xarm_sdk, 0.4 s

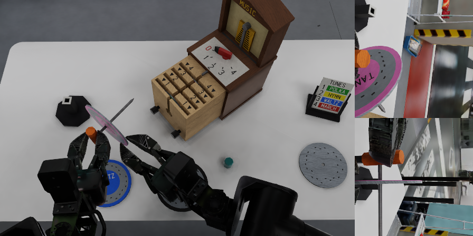R 400 113 193, 63 74 -24, 77 -64 2, 15. L 412 187 208, 93 6 -37, 9 -99 6, 20. Camera 139 -4 858, 44 1 -90, 0 -100 -1
right.set_servo_cartesian([400.3, 112.6, 193.0, 174.3, -76.0, 55.5])
right.set_gripper_position(131)
left.set_servo_cartesian([412.0, 186.8, 207.8, 171.3, -67.8, 13.3])
left.set_gripper_position(179)

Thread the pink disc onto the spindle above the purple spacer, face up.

right.set_servo_cartesian([405.5, 113.7, 185.2, 173.6, -75.3, 56.0])
right.set_gripper_position(134)
left.set_servo_cartesian([412.0, 186.7, 207.8, 171.4, -67.8, 13.2])
left.set_gripper_position(0)
